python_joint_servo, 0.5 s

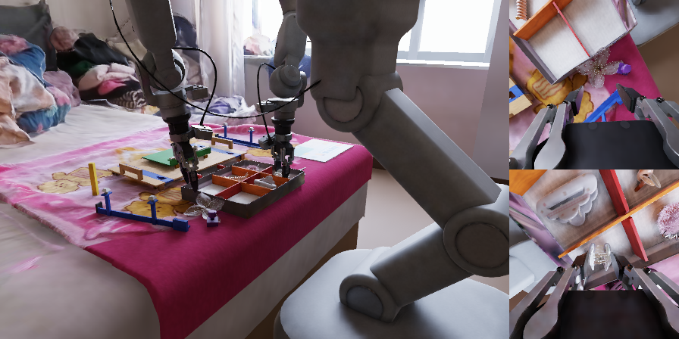R joints -157 -80 67 111 118 -23 36, 225 -33 19, 0 1 -100, 90 -44 -1, 42. L joints -52 -37 139 -112 -19 5 26, 273 301 87, -6 -12 -99, -90 43 0, 59. Camera -461 948 466, 59 -73 -33, -78 -63 0
right.servo_j([-2.734, -1.391, 1.169, 1.932, 2.067, -0.403, 0.631])
right.gripper.move(0.042)
left.servo_j([-0.906, -0.652, 2.420, -1.952, -0.340, 0.090, 0.451])
left.gripper.move(0.059)

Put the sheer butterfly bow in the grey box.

right.servo_j([-2.663, -1.370, 1.194, 2.005, 2.116, -0.421, 0.654])
right.gripper.move(0.046)
left.servo_j([-0.827, -0.668, 2.396, -1.810, -0.328, -0.134, 0.468])
left.gripper.move(0.054)
